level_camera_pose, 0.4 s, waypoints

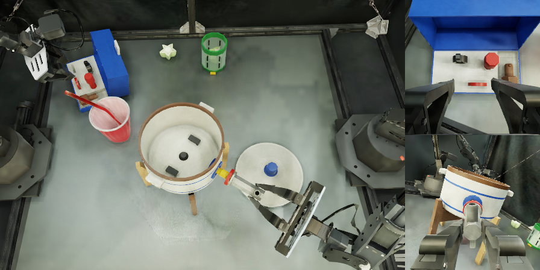R 105 620 179, -85 0 52, 50 -31 81, 22. L -366 692 545, 47 85 24, 41 3 -91, 47. Camera 778, 0 90 44, 100 0 0
R526655295415500552550469581022 L408673386547585524541503409047

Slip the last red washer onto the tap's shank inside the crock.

R526655295415500552550469581000 L409679385546586520540500409048
